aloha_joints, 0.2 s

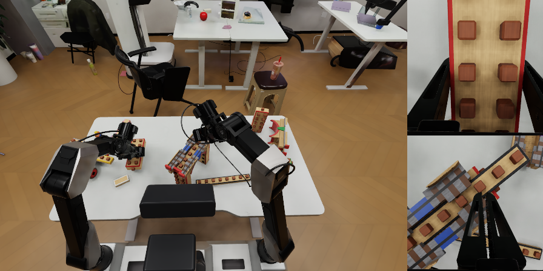R joints 38 119 -126 62 -12 16, 380 -84 238, 61 20 -77, 30 -95 -1, 4. L joints -14 116 -74 21 7 -13, 410 242 59, 50 2 -87, 1 -100 -1, 63. Camera -86 -54 804, 62 -4 -78, -4 -100 1
[-0.239, 2.032, -1.285, 0.369, 0.127, -0.234, 0.67, 0.657, 2.073, -2.200, 1.080, -0.208, 0.280, 0.04]

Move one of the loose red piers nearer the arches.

[-0.243, 1.934, -1.134, 0.289, 0.052, -0.099, 0.23, 0.657, 2.073, -2.200, 1.080, -0.208, 0.280, 0.03]
